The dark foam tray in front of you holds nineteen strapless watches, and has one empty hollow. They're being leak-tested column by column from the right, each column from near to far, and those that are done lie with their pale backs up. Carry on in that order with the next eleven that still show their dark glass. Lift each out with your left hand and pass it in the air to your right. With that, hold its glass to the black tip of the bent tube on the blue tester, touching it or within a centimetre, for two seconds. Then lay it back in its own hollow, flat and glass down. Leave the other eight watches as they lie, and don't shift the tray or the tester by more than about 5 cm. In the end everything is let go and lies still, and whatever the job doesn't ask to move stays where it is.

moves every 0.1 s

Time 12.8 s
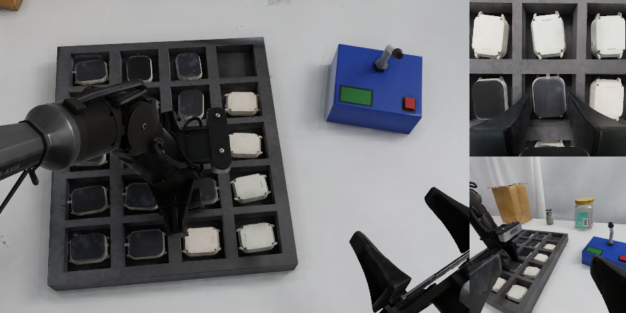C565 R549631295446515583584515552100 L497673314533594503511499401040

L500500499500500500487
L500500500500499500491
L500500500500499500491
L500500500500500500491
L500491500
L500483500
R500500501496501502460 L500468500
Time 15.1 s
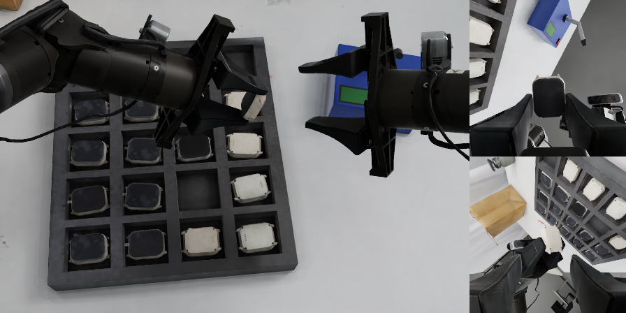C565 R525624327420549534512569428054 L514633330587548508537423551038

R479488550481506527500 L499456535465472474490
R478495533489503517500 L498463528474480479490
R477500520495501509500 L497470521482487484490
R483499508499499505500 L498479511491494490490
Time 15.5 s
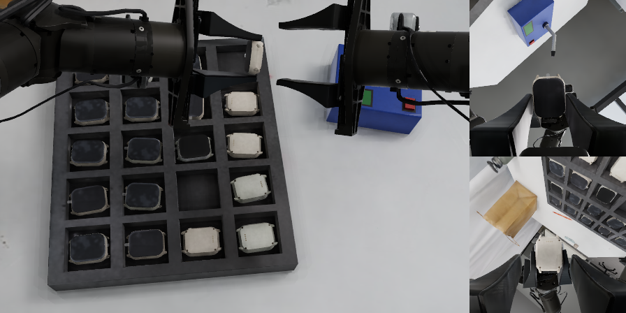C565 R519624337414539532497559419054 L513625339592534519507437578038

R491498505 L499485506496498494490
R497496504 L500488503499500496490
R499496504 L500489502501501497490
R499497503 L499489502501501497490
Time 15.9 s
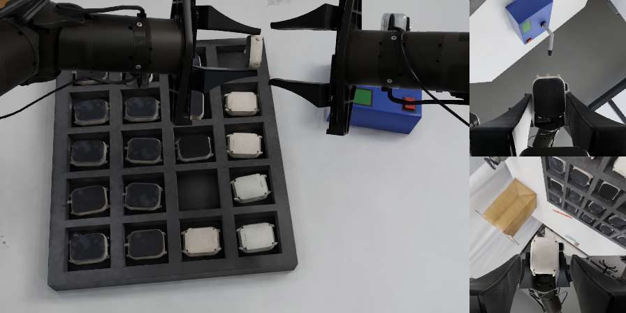C565 R517624337413538531497559419054 L513624339593532520504439580038

R499497503 L499490502501501497490
R499497503 L500492502
R499498502 L500495501
L500497500
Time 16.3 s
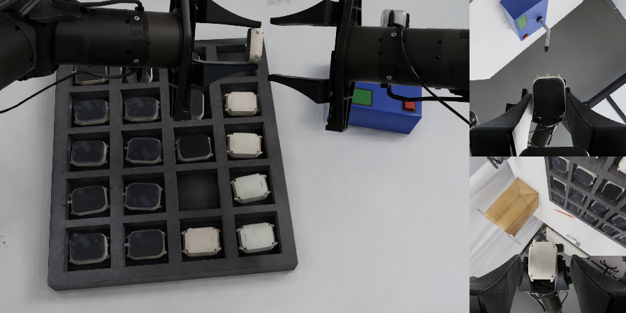C565 R517624338413537532496560420054 L513622340593530519503439579038

hold
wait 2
R492502503498500501500
R485504507497500502500
R485505507497500502500
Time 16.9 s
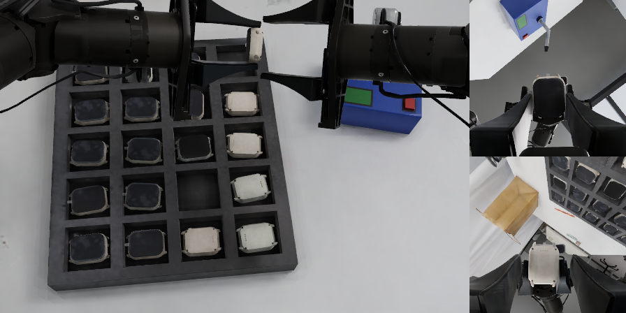C565 R514624339412537531496559419054 L513621340594530519503439579038

R488505506
R494503504
R497501503
R499500502
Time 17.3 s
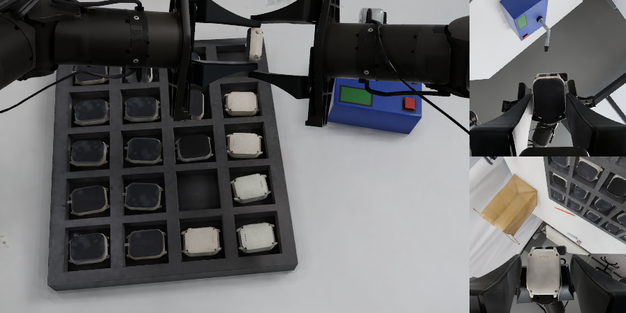C565 R512625340412536530496558418054 L513621340594530519503439579038

hold
hold
hold
R501501501499501500494
R500500501500501500494
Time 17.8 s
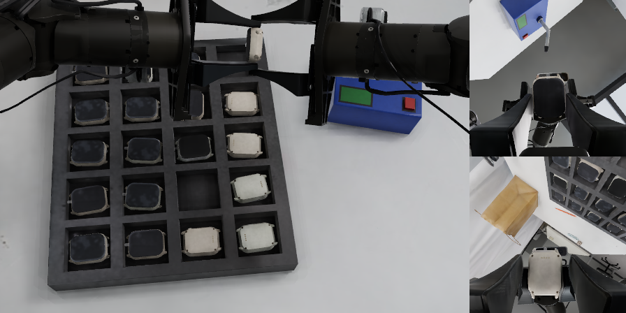C565 R512625341412537531495557418050 L513621340594530519503439579038

hold
hold
hold
hold
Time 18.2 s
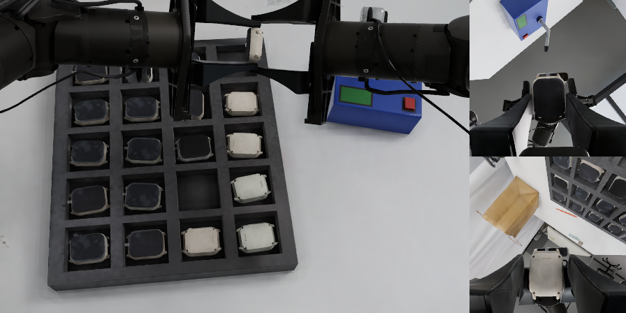C565 R512625341412536531495557418049 L513621340594530519503439579038

R500500499500500500480
R500500499500500500480
R500500499500500500490
R501500499500500500492
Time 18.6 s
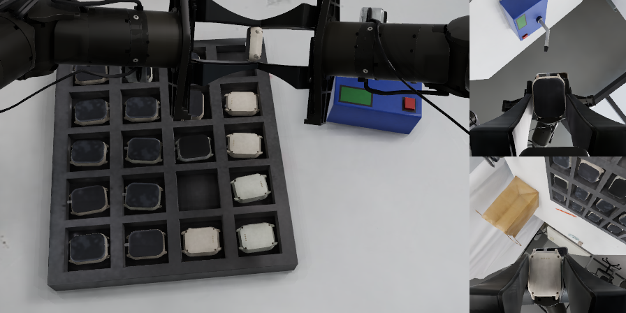C565 R512625341412537531495557418037 L513621340593530519503439579038

R501500499500500500492
R500500499500500500492
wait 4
L500501500500500500514
L500500500500500500513
R508497497 L493498498500500500507
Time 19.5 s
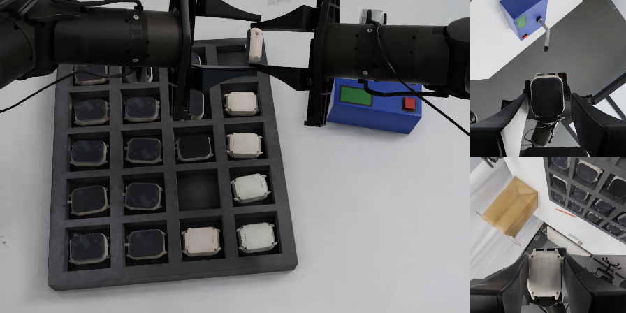C565 R512626340412537531495557418037 L513621340594530519503439579049

R515493495 L486496497
R526503489505498489490 L479501492506504504500
R534516482510495479490 L476508487512509509500
R539533480518491466490 L483523482523517517500
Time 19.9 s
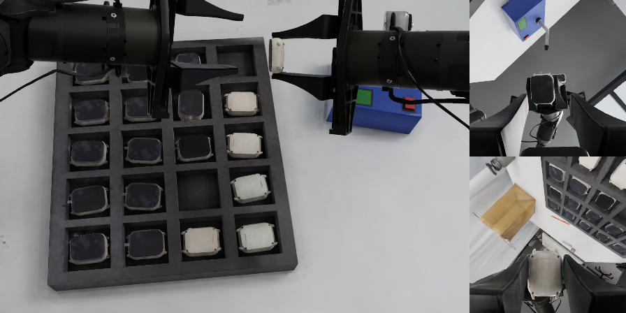C565 R520628337417545532504563422037 L507620338593532517510432573049

R543544483524489457490 L490534479532523523500
R547542491528487452490 L493540480537528525500
R550536496530485451490 L495541483539531525500
R549525501532482452490 L495540486539534524492
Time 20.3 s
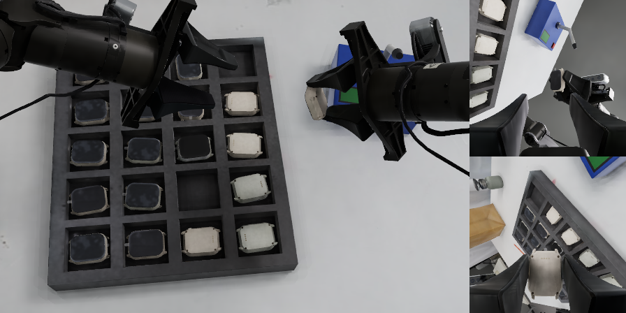C565 R535641333441571539548569446037 L505631332586551506546418534047

R548517504533480452490 L494541488538536524492
R544506508534478453490 L492541492538537523500
R541497511534477454490 L491540494537538522500
R535488513533477457490 L489539498536539521500
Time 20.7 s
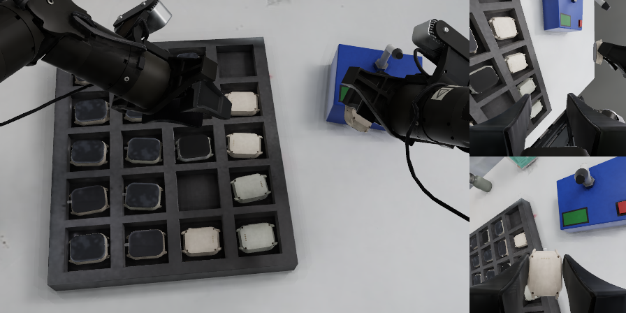C565 R549644334467577555587547485037 L503642327571570497568430477042

R529483513531477460490 L488537502536540520500
R520483511525482470490 L488535506535541520500
R513484509519486478490 L488534509534542519500
R507489507511492487490 L488532511532543519500
